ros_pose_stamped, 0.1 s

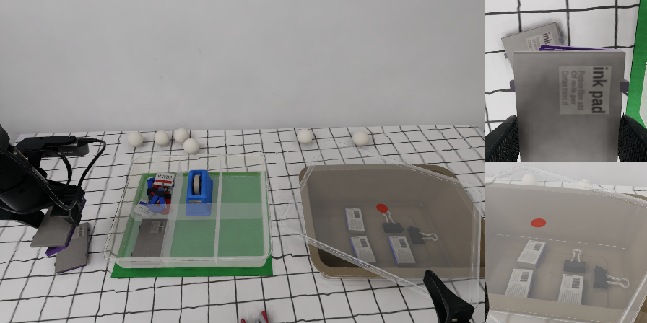R 177 -274 145, 94 10 -33, 12 -99 3, 100. L 295 344 116, 9 -1 -100, 4 -100 1, 56. Camera 13 18 546, 69 2 -73, 0 -100 -3
right_pose: {position: {x: 0.1770, y: -0.2740, z: 0.1452}, orientation: {x: -0.813, y: -0.059, z: -0.578, w: 0.022}}
right_gripper: {position: 0.0998}
left_pose: {position: {x: 0.2947, y: 0.3440, z: 0.1163}, orientation: {x: 0.999, y: 0.020, z: 0.046, w: 0.004}}
left_gripper: {position: 0.0557}

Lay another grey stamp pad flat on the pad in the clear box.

right_pose: {position: {x: 0.1771, y: -0.2741, z: 0.1453}, orientation: {x: -0.813, y: -0.059, z: -0.578, w: 0.022}}
left_pose: {position: {x: 0.2957, y: 0.3455, z: 0.1225}, orientation: {x: 0.998, y: 0.021, z: 0.054, w: 0.002}}
left_gripper: {position: 0.0490}
